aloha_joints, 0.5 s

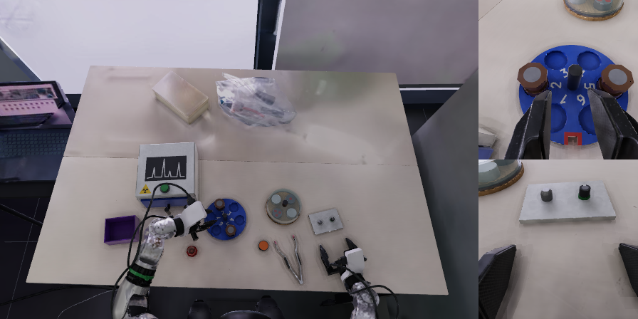R joints 15 -27 -22 -5 24 15 38, 269 -275 10, 89 26 -37, 26 -96 -5, 81. L joints -30 48 -12 -8 -25 38 -51, 332 96 67, 40 -74 -54, -88 -48 1, 28. Camera 78 15 985, 43 0 -90, 2 -100 0
[-0.525, 0.839, -0.213, -0.135, -0.442, 0.667, -0.895, 0.35, 0.260, -0.473, -0.375, -0.091, 0.427, 0.266, 0.668, 1.00]

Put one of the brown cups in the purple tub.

[-0.620, 0.778, -0.299, -0.047, -0.396, 0.638, -0.916, 0.33, 0.260, -0.473, -0.375, -0.091, 0.427, 0.266, 0.668, 1.00]
